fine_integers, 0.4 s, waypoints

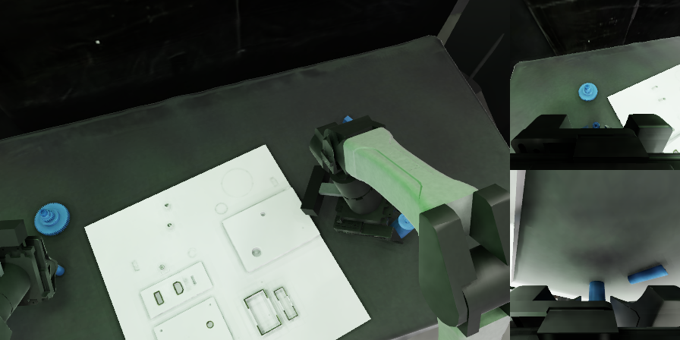R 301 -327 38, -31 -39 -87, 78 -62 -1, 57. L 416 284 69, 71 -19 -68, -26 -97 0, 33. Camera 166 9 772, 40 -15 -90, -32 -95 1
30149,-32701,3785,25525,12378,-6897,5669,41626,28406,6938,27599,-3617,12086,3297

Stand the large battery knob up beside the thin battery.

30714,-32262,11175,25608,11654,-3278,5660,41793,28481,12224,27228,-3829,13569,3329
